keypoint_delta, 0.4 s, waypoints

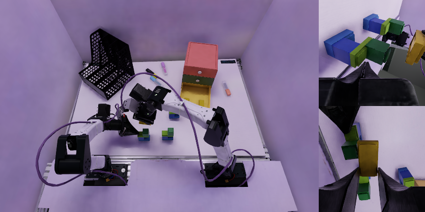R -80 794 397, -39 92 7, 14 -1 99, 30. L -141 866 366, 87 46 16, 45 -89 10, 0. Camera 952, -2 86 52, 100 2 0

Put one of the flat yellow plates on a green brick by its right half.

R488508496502499498488500473 L500500500
